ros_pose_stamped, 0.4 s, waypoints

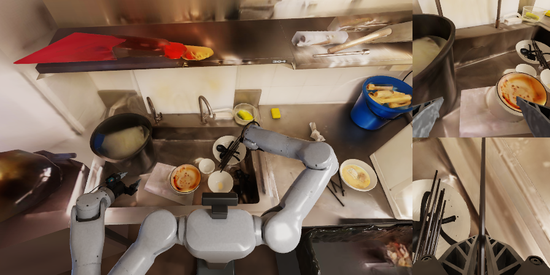R 493 -201 207, 31 -14 -94, -44 -90 -1, 6. L 259 395 334, 76 -34 -56, -40 -92 1, 78. Camera -157 21 1302, 55 3 -83, 1 -100 -3
right_pose: {position: {x: 0.4930, y: -0.2008, z: 0.2074}, orientation: {x: 0.959, y: -0.224, z: 0.170, w: 0.036}}
right_gripper: {position: 0.0057}
left_pose: {position: {x: 0.2594, y: 0.3951, z: 0.3336}, orientation: {x: 0.865, y: -0.177, z: 0.459, w: 0.101}}
left_gripper: {position: 0.0784}

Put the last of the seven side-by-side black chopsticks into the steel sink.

right_pose: {position: {x: 0.5267, y: -0.0671, z: 0.1708}, orientation: {x: 0.970, y: -0.171, z: 0.172, w: 0.030}}
right_gripper: {position: 0.0000}
